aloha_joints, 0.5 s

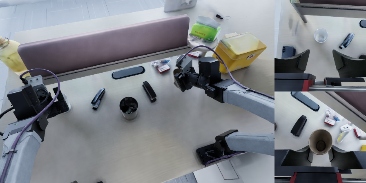R joints 6 71 36 2 -13 -22, 350 -248 125, 79 31 -54, 47 -86 20, 47. L joints 5 71 50 -17 0 0, 353 337 165, 78 6 -63, 7 -100 0, 86. Camera -24 80 747, 50 -15 -85, -29 -96 0
[0.079, 1.243, 0.868, -0.298, 0.004, 0.008, 0.99, 0.101, 1.245, 0.626, 0.038, -0.226, -0.386, 0.53]

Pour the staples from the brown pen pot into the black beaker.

[0.079, 1.243, 0.868, -0.298, 0.004, 0.008, 1.00, 0.006, 1.349, 0.436, 0.524, -0.069, -0.060, 0.46]
